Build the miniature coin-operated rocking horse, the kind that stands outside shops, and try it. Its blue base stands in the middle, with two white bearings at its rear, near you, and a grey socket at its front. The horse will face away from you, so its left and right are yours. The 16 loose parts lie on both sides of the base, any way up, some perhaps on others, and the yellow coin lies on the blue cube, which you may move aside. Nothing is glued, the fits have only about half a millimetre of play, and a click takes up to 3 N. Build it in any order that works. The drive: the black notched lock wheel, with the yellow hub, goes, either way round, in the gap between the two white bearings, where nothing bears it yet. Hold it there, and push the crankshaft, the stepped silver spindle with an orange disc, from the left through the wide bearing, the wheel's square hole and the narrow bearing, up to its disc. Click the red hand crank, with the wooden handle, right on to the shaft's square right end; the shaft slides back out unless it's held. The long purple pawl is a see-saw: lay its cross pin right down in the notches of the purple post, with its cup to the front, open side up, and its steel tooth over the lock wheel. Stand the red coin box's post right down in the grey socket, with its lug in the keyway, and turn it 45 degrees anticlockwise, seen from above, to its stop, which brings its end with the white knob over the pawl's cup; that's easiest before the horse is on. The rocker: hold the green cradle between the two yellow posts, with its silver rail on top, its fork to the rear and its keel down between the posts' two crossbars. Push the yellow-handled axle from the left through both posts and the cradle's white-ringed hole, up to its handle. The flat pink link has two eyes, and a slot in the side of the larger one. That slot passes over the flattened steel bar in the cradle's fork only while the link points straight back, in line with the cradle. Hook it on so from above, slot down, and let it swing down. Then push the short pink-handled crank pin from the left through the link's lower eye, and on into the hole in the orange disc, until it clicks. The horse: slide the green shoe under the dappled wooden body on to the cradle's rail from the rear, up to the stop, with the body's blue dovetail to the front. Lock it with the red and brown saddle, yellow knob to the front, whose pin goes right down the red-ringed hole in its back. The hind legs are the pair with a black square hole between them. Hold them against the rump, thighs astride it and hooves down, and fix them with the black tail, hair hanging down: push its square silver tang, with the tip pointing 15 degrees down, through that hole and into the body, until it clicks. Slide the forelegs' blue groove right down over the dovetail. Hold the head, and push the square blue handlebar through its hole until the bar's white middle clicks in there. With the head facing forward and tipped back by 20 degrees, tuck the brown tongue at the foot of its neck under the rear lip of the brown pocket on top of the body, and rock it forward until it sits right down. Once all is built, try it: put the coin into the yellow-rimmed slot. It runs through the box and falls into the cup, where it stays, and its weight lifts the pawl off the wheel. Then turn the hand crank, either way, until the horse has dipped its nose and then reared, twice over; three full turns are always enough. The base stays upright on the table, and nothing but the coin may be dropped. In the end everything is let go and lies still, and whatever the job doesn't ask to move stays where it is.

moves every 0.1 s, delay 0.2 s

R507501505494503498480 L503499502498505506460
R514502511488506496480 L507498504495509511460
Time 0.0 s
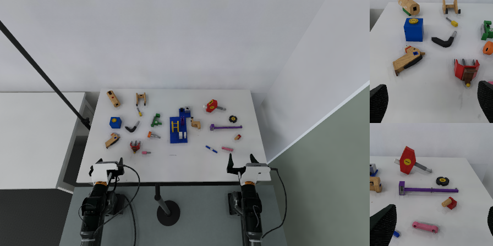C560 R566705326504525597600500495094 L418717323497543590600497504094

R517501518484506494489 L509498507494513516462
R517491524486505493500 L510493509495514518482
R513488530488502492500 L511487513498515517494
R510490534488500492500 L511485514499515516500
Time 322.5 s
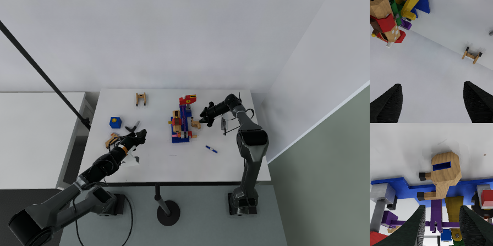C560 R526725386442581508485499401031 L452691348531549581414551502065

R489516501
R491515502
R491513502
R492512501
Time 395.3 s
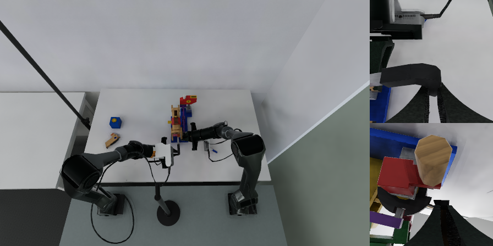C560 R500731359421561507505519402010 L494722334576562517507519402012

hold
R502501500
R502501500
R501502500
hold
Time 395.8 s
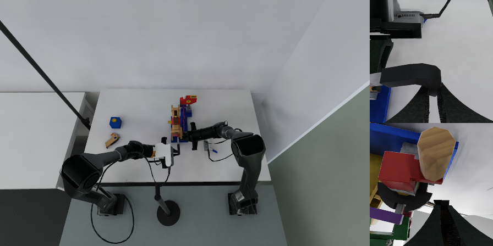C560 R500730359420560507506519402010 L494722334576562517507519402012

hold
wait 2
L498499503
L497499505499501500490
L496499507
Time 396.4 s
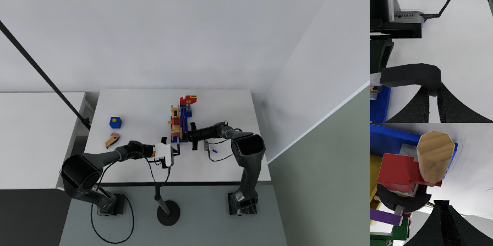C560 R500731359420560506507519402010 L494722334576562517507519402012

L497498507498501499490
L497498508
L498498509
L499498507
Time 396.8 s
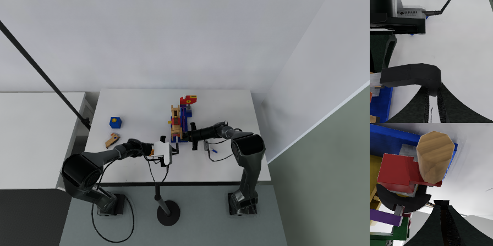C560 R500731359420560506507519402010 L493722336577562516506517402012

L501498505
L502498503
L502498502
L501498502
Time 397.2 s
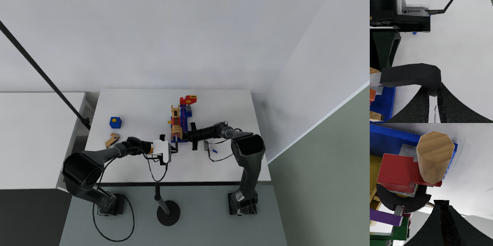C560 R500731359420560506507519402010 L492722337577562515506517402012

L501498502
L501498502
hold
hold
hold
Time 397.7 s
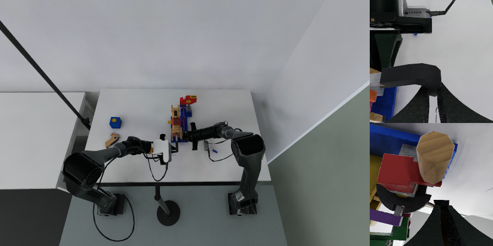C560 R500731359420560506507519402010 L492722337577562515506517402012

hold
L501502500
L502504500502500500490
L502503500
L501502500
L500502499
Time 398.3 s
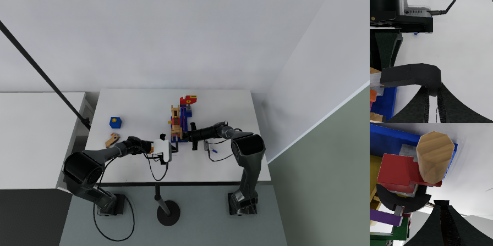C560 R500731359420560506507519402010 L493722338577561516506518402012

L499503499
L499503498
L499503498
L500503499
hold
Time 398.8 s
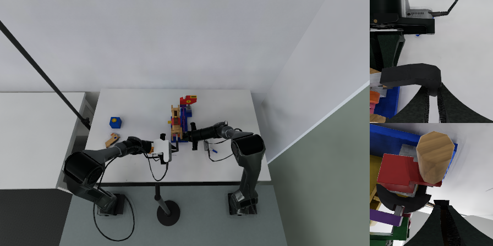C560 R500731359420560506507519402010 L493722338577561516506518402012

hold
hold
hold
L500500502
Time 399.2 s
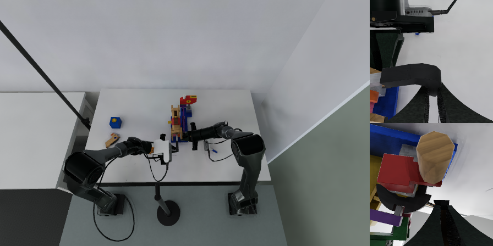C560 R500731359420560506507519402010 L493723338577562517506518402012

L499500505
L499500506
L500498508
L500497507
L500497505
L500497503
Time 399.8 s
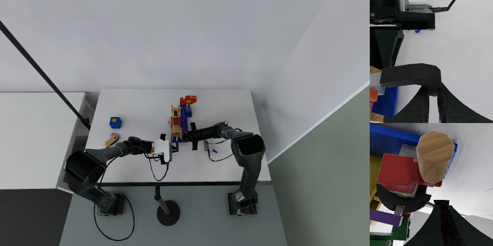C560 R500731359420560506507519402010 L493724339577562516506518402012

L501496502
L501496502
L501496502
L500496502
L500497501
hold
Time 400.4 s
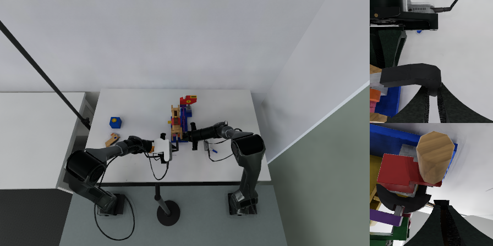C560 R500731359420560506507519402010 L493723340577562516506518402012

hold
hold
L500499501
L500499502
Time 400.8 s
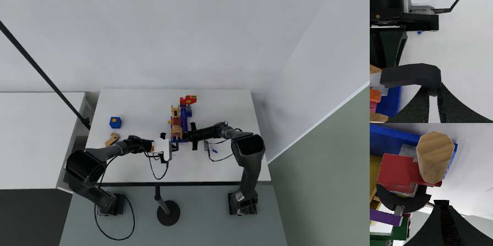C560 R500731359420560506507519402010 L493723340577562516506518402012

L500499503
L500500503
L499501503
L499502504
L499502503
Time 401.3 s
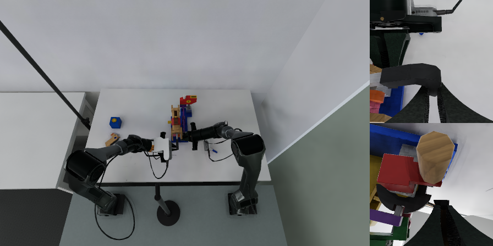C560 R500731359420560506507519402010 L493722341577561516506519402012

L500501502
hold
hold
L500500501
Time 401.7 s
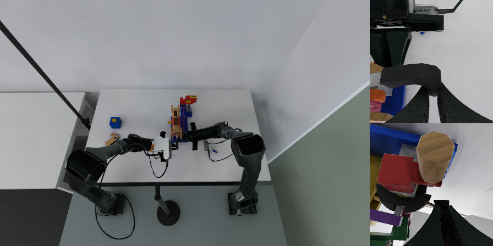C560 R500731359420560506507519402010 L493722341577562516506518402012

L500500502
L500500503
L500500504
L499500504
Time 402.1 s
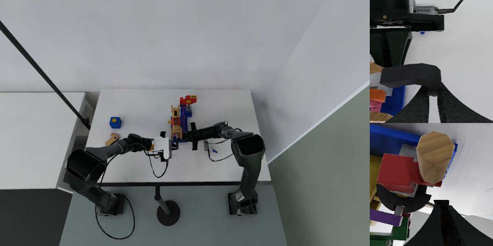C560 R500731359420560506507519402010 L493723342577562516506518402012

L499500504
L500500503
L500500503
L500500504
